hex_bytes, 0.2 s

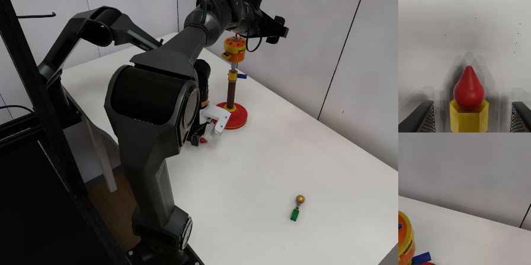R 143 330 699, 48 49 73, 83 2 -56, 83. L 0 679 690, 0 100 1, -33 1 -94, 43. Camera 702, 0 69 72, 100 0 0

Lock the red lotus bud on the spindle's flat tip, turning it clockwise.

8008008008008008002827F980481780080080092D
